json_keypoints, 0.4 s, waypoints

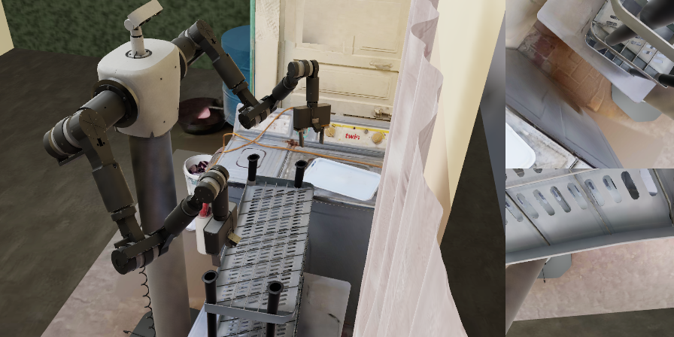R 486 -434 636, 0 1 -100, -3 -100 -1, 80. L 582 211 669, 11 -23 -97, -71 -70 9, 80. Camera 963 -1469 1715, -29 77 -56, 94 35 0
{"right": {"points": [485.7, -435.3, 755.9, 487.4, -384.2, 636.4, 484.8, -484.2, 635.5]}, "left": {"points": [569.2, 239.2, 785.4, 546.4, 176.4, 673.9, 617.5, 246.2, 664.9]}}

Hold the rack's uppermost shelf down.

{"right": {"points": [485.8, -435.3, 755.9, 487.6, -384.2, 636.4, 485.0, -484.2, 635.5]}, "left": {"points": [562.8, 144.0, 879.1, 533.5, 88.4, 765.3, 624.5, 129.8, 765.5]}}
